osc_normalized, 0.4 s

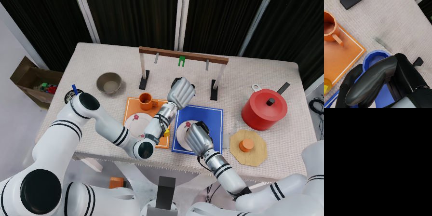R 311 -114 86, 37 -23 -90, 52 85 0, 60, tips -27 91 126, -40 140 137, -37 79 86, -44 88 62, -63 86 55. L 453 -3 133, 48 6 -87, 68 -66 33, 57, tips 7 87 125, 25 133 144, 24 83 82, 40 84 70, 57 81 61. Camera 5 1 834, 47 7 -88, 15 -99 0

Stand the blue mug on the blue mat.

[0.013, -0.292, 0.036, 0.059, 0.162, -0.083, -0.30, 0.000, 0.000, 0.000, 0.000, 0.000, 0.000, 0.000, 0.000, 0.000, 0.000, 0.000, 0.000, 0.000, 0.000, 0.000, -0.028, -0.143, -0.081, 0.208, 0.047, -0.047, 0.78, 0.000, 0.000, 0.000, 0.000, 0.000, 0.000, 0.000, 0.000, 0.000, 0.000, 0.000, 0.000, 0.000, 0.000, 0.000]
